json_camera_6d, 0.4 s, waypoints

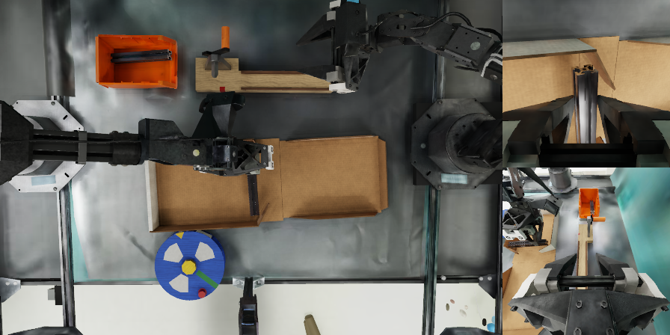R 100 -207 690, -79 -1 61, -1 -100 -4, 44. L -5 -11 795, 36 6 93, 93 -5 -36, 21. Camera 864, 1 3 -100
{"right": {"position": [0.100, -0.207, 0.690], "rotation": [-0.612, 0.033, -0.790, -0.009, -0.999, -0.035], "gripper": 0.044}, "left": {"position": [-0.005, -0.011, 0.795], "rotation": [-0.027, -0.997, 0.077, 0.931, -0.053, -0.361], "gripper": 0.021}}

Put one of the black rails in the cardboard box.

{"right": {"position": [0.100, -0.207, 0.691], "rotation": [-0.612, 0.033, -0.790, -0.009, -0.999, -0.035], "gripper": 0.045}, "left": {"position": [-0.011, -0.008, 0.803], "rotation": [-0.008, -0.998, 0.067, 0.938, -0.030, -0.345], "gripper": 0.000}}
